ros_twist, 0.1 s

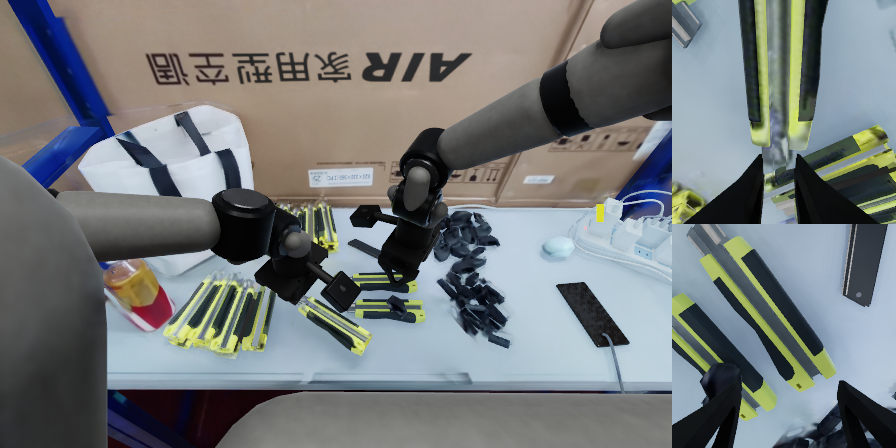R 430 -68 58, -1 1 -100, 84 -54 -1, 62. L 371 123 65, 1 1 -100, -83 56 0, 18. Base. Camera 66 60 550, 70 -1 -72, 0 -100 1

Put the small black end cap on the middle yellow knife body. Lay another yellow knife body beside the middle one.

right_twist: {linear: {x: 0.129, y: -0.070, z: 0.020}, angular: {x: -0.04, y: -0.01, z: 0.32}}
right_gripper: {position: 0.068}
left_twist: {linear: {x: -0.062, y: -0.087, z: -0.007}, angular: {x: -0.07, y: 0.08, z: 0.29}}
left_gripper: {position: 0.000}
cmd_vel: {linear: {x: 0.000, y: 0.000}, angular: {z: 0.00}}
